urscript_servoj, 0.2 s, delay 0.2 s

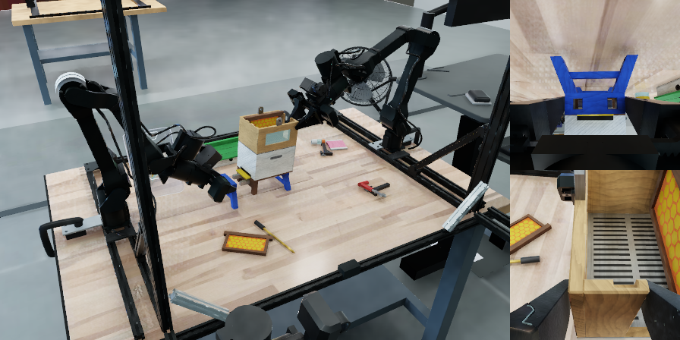R joints -3 76 46 -1 -8 -5, -3 -64 211, -9 86 -50, 99 10 0, 35. L joints -2 80 11 35 -7 -5, 8 150 65, 9 -83 -56, 99 10 0, 70. Camera -937 524 731, 76 -38 -52, -44 -90 0
servoj([-0.0492, 1.3334, 0.8060, -0.0215, -0.1348, -0.0786]) # right
rq_move(142) # right
servoj([-0.0345, 1.3954, 0.1923, 0.6067, -0.1136, -0.0812]) # left
rq_move(31) # left

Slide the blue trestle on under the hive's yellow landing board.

servoj([-0.0548, 1.2947, 0.7431, 0.0325, -0.1408, -0.0791]) # right
rq_move(192) # right
rq_move(69) # left
